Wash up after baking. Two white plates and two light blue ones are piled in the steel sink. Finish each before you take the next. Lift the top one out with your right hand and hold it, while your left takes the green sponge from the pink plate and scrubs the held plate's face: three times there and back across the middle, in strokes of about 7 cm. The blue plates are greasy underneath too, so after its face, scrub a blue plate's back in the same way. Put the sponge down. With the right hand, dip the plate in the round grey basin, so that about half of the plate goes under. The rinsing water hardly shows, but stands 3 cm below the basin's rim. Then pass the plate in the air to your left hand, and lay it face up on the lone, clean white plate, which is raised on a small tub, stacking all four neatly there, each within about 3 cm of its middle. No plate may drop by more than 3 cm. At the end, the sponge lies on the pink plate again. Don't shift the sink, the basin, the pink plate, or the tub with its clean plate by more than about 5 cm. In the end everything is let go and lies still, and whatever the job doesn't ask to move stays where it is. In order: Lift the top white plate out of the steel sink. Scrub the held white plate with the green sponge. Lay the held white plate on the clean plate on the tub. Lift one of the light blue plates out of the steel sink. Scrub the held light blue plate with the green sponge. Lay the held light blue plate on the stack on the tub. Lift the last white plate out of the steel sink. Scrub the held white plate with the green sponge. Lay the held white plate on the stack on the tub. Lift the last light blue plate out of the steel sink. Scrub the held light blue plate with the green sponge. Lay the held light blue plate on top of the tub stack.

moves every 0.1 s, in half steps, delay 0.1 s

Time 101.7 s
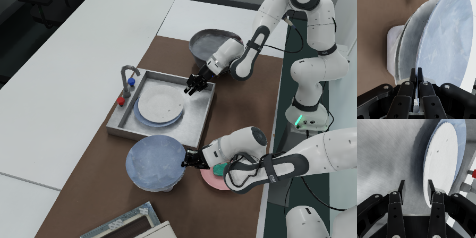C551 R510786520433566467442425468039e634681565 L503764403431571514429430510005e634670342

R469482512508494511500 L502488518505496505495
R469478512507494509500 L505486520505498505495
R470478514507494509500 L505486520505498503495
R470478514507494509500 L505486520505498503495
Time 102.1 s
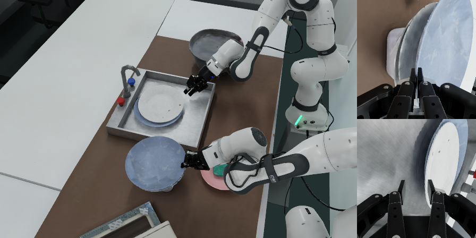C551 R510786521432566468442425467039e633681565 L503764402431571513429430509005e635671343

R475482510505494507500 L504488518
R482488504503496506500 L504490516
R492496499 L502492512
L499494510
